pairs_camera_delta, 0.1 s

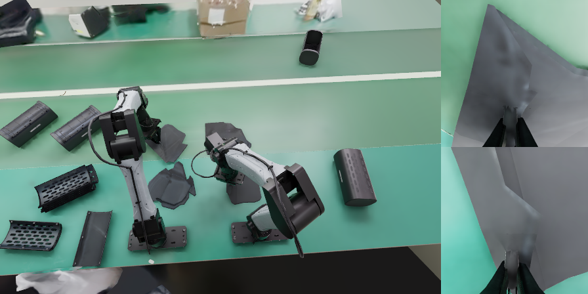R 41 124 861, 9 45 89, 95 24 -22, 9. L -277 -26 990, 23 64 73, 40 -75 53, 9. Camera 854, 0 -52 -85

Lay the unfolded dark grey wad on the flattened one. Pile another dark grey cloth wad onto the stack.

R: position x=+0 y=+0 z=+0 grip=-9 | L: position x=+2 y=-4 z=-43 rotation rx=+0.4 ry=-4.6 rz=-14.4 grip=-9
